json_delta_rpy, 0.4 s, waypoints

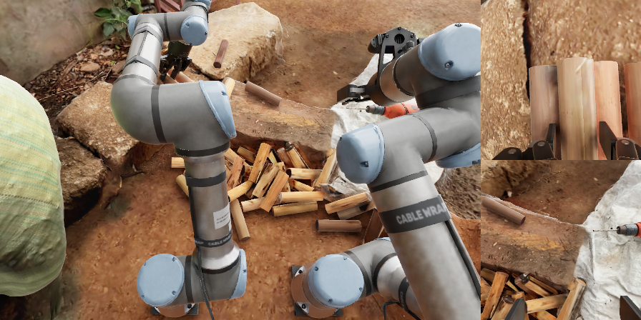R 377 -273 440, 50 -1 -87, 0 -100 1, 88. L 703 292 203, -19 47 -86, 60 -64 -48, 45. Camera -96 20 964, 50 0 -86, 0 -100 0

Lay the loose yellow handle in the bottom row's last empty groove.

{"left": {"position": {"x": 2.2, "y": -37.8, "z": 34.7}, "rotation": {"roll": -1.4, "pitch": -0.3, "yaw": -3.4}, "grip": 0.52}}
